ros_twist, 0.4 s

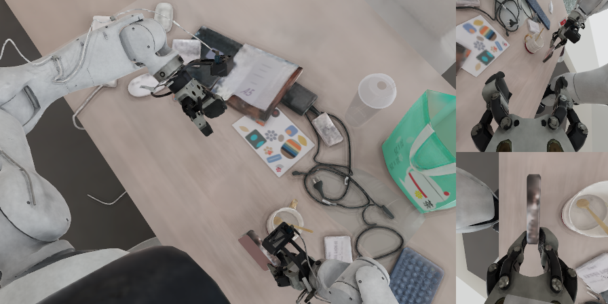R 295 -46 96, -32 49 -81, 94 6 -34, 21. L 378 292 205, 13 -87 -47, -60 -44 66, 94. Camera 200 10 1035, 18 24 -95, 79 -61 0

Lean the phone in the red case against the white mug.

right_twist: {linear: {x: 0.031, y: -0.013, z: -0.065}, angular: {x: -0.03, y: 0.12, z: -0.10}}
right_gripper: {position: 0.000}
left_twist: {linear: {x: 0.000, y: -0.001, z: 0.000}, angular: {x: 0.00, y: 0.00, z: 0.00}}
left_gripper: {position: 0.095}
